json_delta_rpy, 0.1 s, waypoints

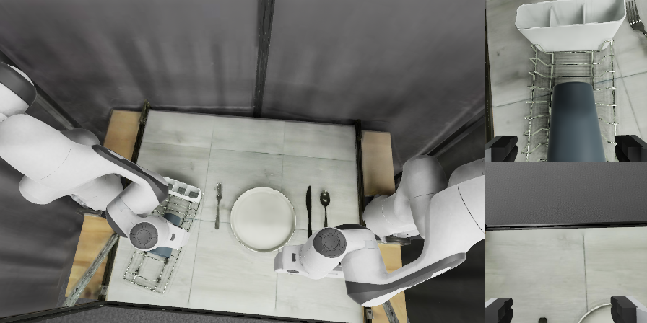R -234 -207 239, -21 -1 -98, 0 100 -1, 75. L -129 266 145, 21 10 -97, -21 -97 -14, 76. Camera -266 -5 1234, 34 2 -94, 9 -100 2

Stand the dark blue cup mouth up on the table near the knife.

{"right": {"position": {"x": -16.9, "y": -13.5, "z": 10.0}, "rotation": {"roll": 0.2, "pitch": -2.1, "yaw": 0.3}, "grip": 1.00}, "left": {"position": {"x": 2.7, "y": -7.8, "z": -6.0}, "rotation": {"roll": -0.5, "pitch": -2.5, "yaw": 1.1}, "grip": 0.99}}
